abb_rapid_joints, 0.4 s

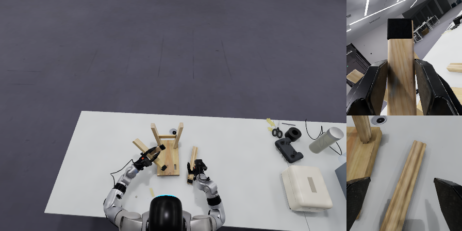R joints -15 -32 1 -25 69 63 -39, 347 -152 100, 82 12 -56, 11 -99 -6, 69. L joints -30 44 -37 17 -21 -39 -12, 370 65 208, 62 -75 23, -53 -61 -59, 28. Camera -97 -5 1207, 57 -1 -82, 2 -100 3
T_ROB_R: MoveAbsJ [-15.1,-32.2,1.0,-25.4,68.6,63.4,-39.1], vmax, fine, tool0;
T_ROB_R: g_MoveTo 69.0;
T_ROB_L: MoveAbsJ [-29.8,44.1,-37.1,17.1,-20.9,-38.5,-12.0], vmax, fine, tool0;
T_ROB_L: g_MoveTo 28.1;

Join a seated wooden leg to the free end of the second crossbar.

T_ROB_R: MoveAbsJ [-17.6,-21.7,5.7,-19.3,64.3,61.5,-53.6], vmax, fine, tool0;
T_ROB_R: g_MoveTo 69.3;
T_ROB_L: MoveAbsJ [-30.0,44.1,-36.8,17.7,-20.9,-39.1,-12.3], vmax, fine, tool0;
T_ROB_L: g_MoveTo 0.0;
